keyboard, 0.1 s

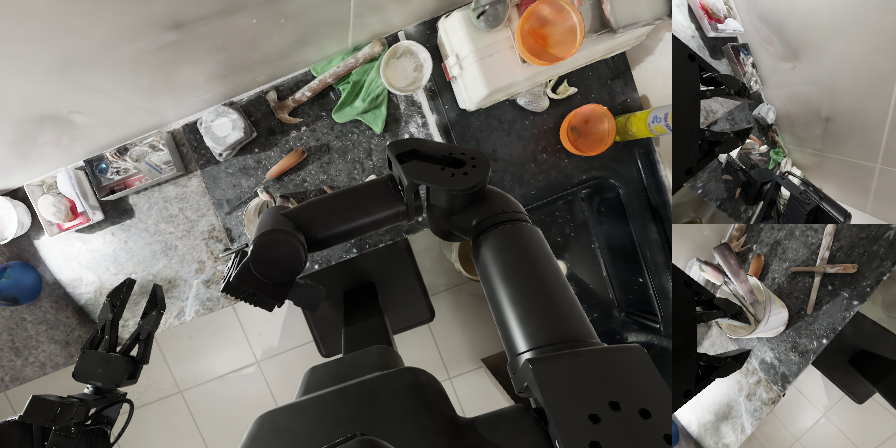R -190 759 -122, -22 97 12, -50 -1 -87, 43. L -358 590 -175, 19 45 87, 98 -1 -21, 43. Camera 880, -3 99 -10, 100 3 0

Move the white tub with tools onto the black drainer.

R> f1
